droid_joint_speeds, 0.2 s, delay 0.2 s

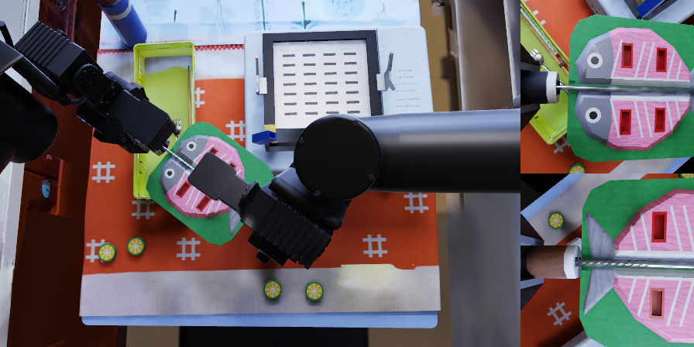R joints -77 -21 102 -106 -143 55 -67, 264 -5 174, -1 0 -100, 82 -57 0, 30. L joints -41 48 -54 -95 -17 1 -86, 417 208 172, -15 -21 -97, -82 57 0, 30. Camera 230 11 843, 19 2 -98, 1 -100 -2

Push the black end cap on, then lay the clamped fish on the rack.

[0.00, 0.00, 0.00, 0.00, 0.00, 0.00, 0.00, 1.00, -0.07, 0.03, -0.13, -0.08, 0.04, 0.10, 0.05, 1.00]
